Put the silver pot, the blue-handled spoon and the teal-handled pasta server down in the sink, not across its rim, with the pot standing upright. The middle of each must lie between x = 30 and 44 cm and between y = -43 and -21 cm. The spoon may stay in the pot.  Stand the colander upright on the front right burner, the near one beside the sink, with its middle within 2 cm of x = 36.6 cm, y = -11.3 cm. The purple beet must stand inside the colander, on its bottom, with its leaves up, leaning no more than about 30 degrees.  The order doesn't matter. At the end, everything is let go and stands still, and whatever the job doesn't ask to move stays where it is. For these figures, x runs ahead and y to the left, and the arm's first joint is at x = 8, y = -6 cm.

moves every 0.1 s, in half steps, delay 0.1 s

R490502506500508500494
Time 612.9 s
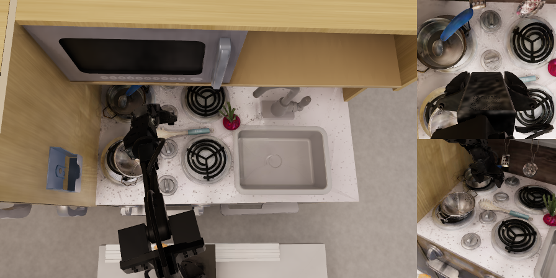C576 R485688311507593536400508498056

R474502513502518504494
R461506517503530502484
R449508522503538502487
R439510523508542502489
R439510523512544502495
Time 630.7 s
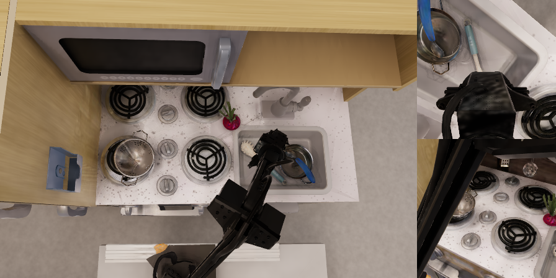C576 R550706289498600492582506557025

R374454507516504529506
R366464505513500530506
R369464504514498528500
R369464504514496528500
R368464501513496530500
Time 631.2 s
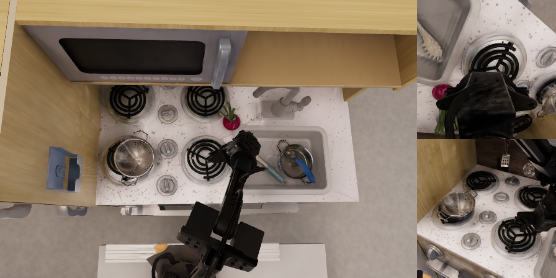C576 R520697291471595506582522552033

R368466501511494529500
R370468498510492526500
R381474499510490524500
R392482496507490520500
R427508495505492512500
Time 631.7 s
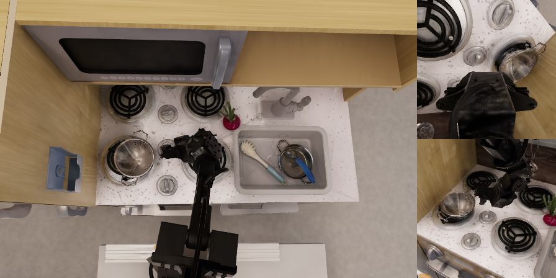C576 R488689294447583515574537557033

R454528492502494504500
R478526490
R488514489
R495504493
R498502495
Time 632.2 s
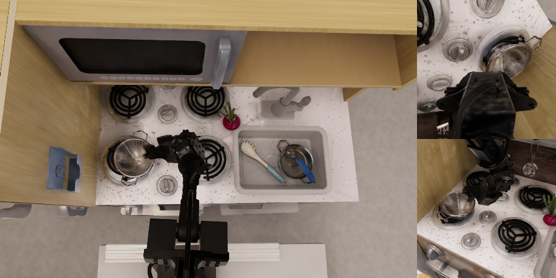C576 R482692294445582515571537559033

R497502494
R497502494
R498502495
hold
hold
hold
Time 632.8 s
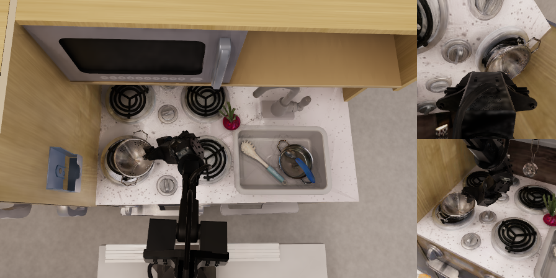C576 R482692293445582515571537559033

hold
R490514510
R477528521
R472534517
R475530511
R487514511502498501467
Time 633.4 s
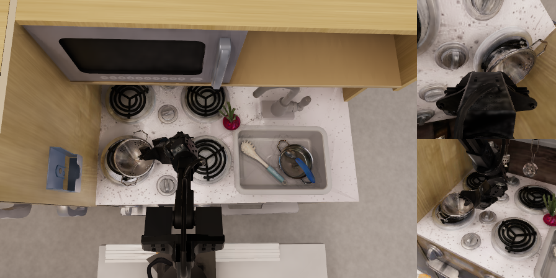C576 R478699294445582513572539558033

R493504508502498501467
R498500508502500501481
R498500508503500499493
R498496508503500499493
R501492507503500499493
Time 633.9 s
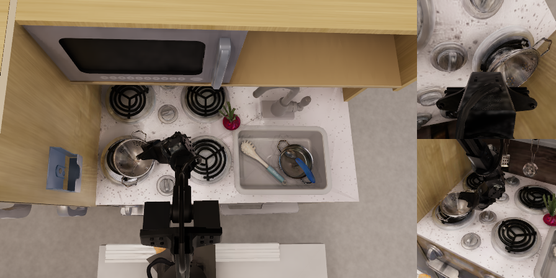C576 R477699294444582513571539558008

R499476506
R497460505
R497446505
R499440506
R498460508
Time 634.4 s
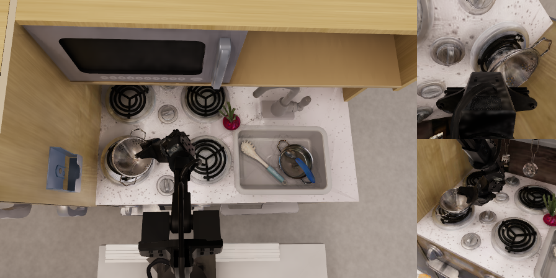C576 R477693294445583513572539557008

R500478509
R498488508
R498488508
R499488506
R501490507
R500492504
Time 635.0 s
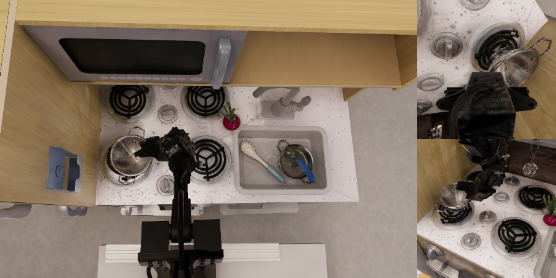C576 R477691294445582514572538558008

R501496503
R499496502
hold
hold
hold
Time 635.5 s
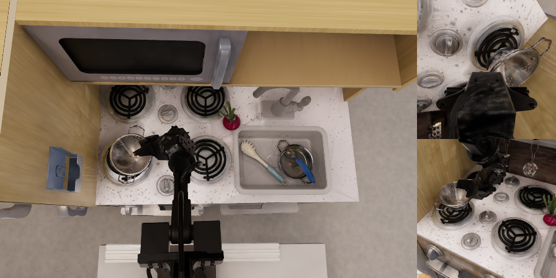C576 R477690295445582514572538558008

hold
R524504495
R548508488
R582512489
R611514494
R625514499498508499493
R627512503498508499493
